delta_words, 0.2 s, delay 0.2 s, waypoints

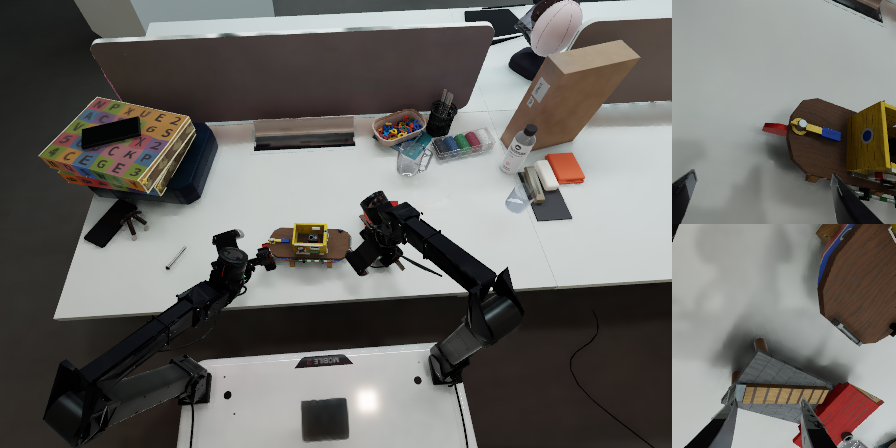R 98 873 430, -11 97 22, -60 -24 77, 39. L -227 856 403, 10 63 77, 94 -30 13, 84. Camera 981, -1 87 50, 100 1 0

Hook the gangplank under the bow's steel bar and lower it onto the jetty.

R right 10 down 7 away 24 tipnear 11 ccw 36 tipright 11 close 11 L left 54 up 16 away 7 tipaway 2 cw 22 tipleft 19 open 4
